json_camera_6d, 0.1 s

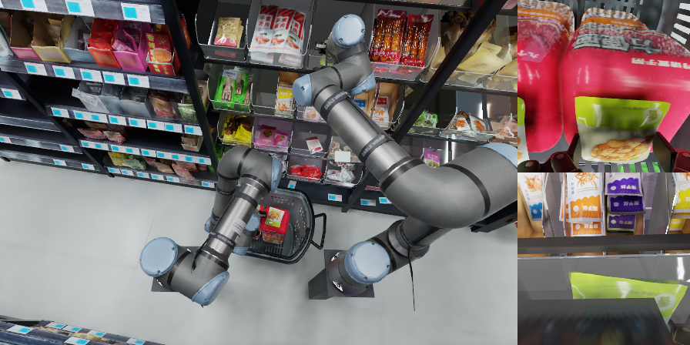R 262 -418 1006, 13 -22 97, -98 -16 9, 77. L -32 210 1533, -1 -1 100, -100 -8 -1, 75. Camera 1775, -1 -47 -88
{"right": {"position": [0.262, -0.418, 1.006], "rotation": [-0.133, 0.963, 0.237, -0.983, -0.158, 0.091], "gripper": 0.077}, "left": {"position": [-0.032, 0.210, 1.533], "rotation": [-0.083, 0.996, 0.012, -0.997, -0.083, -0.009], "gripper": 0.075}}

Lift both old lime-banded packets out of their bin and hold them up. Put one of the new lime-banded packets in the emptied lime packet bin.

{"right": {"position": [0.262, -0.428, 0.987], "rotation": [-0.129, 0.970, 0.204, -0.985, -0.149, 0.089], "gripper": 0.076}, "left": {"position": [-0.033, 0.199, 1.513], "rotation": [-0.082, 0.997, 0.011, -0.997, -0.082, -0.009], "gripper": 0.074}}
